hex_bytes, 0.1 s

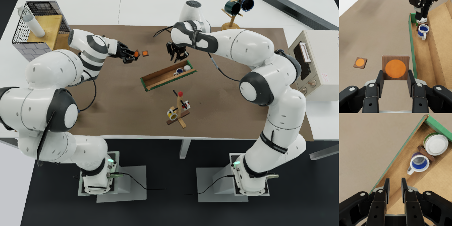R 25 955 752, -23 97 -10, 84 15 -53, 22. L -193 907 739, 64 71 29, 41 0 -91, 39. Camera 1079, 0 92 40, 100 0 0

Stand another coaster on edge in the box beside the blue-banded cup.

80D7EE7E48387D2780BBB80B8B683D800800800FFF
